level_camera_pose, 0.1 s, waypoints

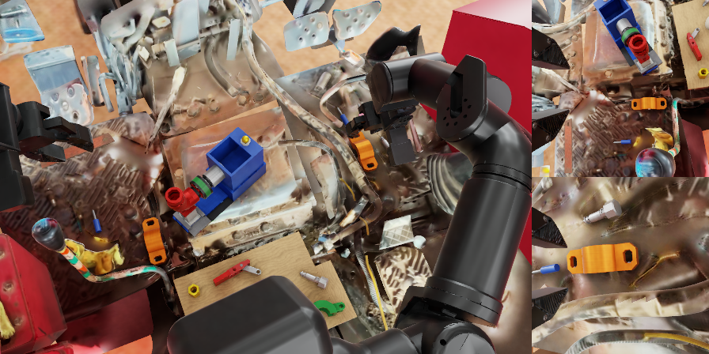R 236 1087 656, -12 96 27, -97 -4 -26, 46. L -328 770 428, 20 94 29, -94 27 -20, 48. Camera 1167, 0 90 44, 100 0 0
R559772414488596527403496474046 L418692357520594529406527480048

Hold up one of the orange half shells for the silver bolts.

R560774415490596526404498472045 L418692357520594529406527480049
